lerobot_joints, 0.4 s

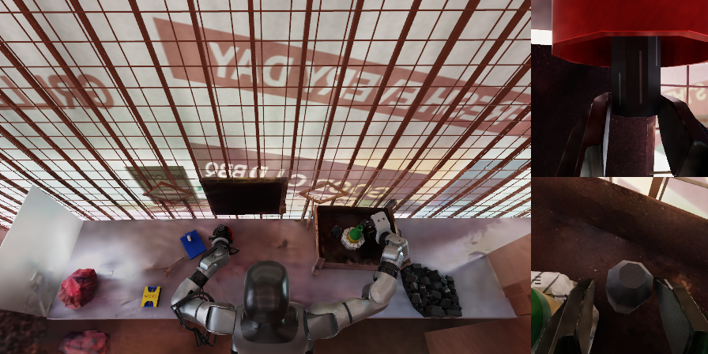R joints -53 -76 25 48 46 21 61, 359 -361 162, 71 32 -62, 41 -91 -1, 40. L joints -31 60 -31 -12 101 -16 -47, 363 221 73, 85 17 -50, -19 98 1, 31. Camera -89 0 1191, 54 3 -84, 4 -100 -2
{"right_j1.pos": -52.5, "right_j2.pos": -76.5, "right_j3.pos": 25.0, "right_j4.pos": 47.7, "right_j5.pos": 46.5, "right_j6.pos": 21.5, "right_j7.pos": 61.2, "right_grip.pos": 49, "left_j1.pos": -30.8, "left_j2.pos": 60.2, "left_j3.pos": -30.5, "left_j4.pos": -12.0, "left_j5.pos": 101.2, "left_j6.pos": -15.7, "left_j7.pos": -46.6, "left_grip.pos": 38}

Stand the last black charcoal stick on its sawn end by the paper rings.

{"right_j1.pos": -46.7, "right_j2.pos": -88.1, "right_j3.pos": 19.6, "right_j4.pos": 37.9, "right_j5.pos": 54.9, "right_j6.pos": 26.9, "right_j7.pos": 64.2, "right_grip.pos": 61, "left_j1.pos": -37.4, "left_j2.pos": 68.4, "left_j3.pos": -22.5, "left_j4.pos": -21.6, "left_j5.pos": 82.4, "left_j6.pos": -24.3, "left_j7.pos": -56.1, "left_grip.pos": 0}
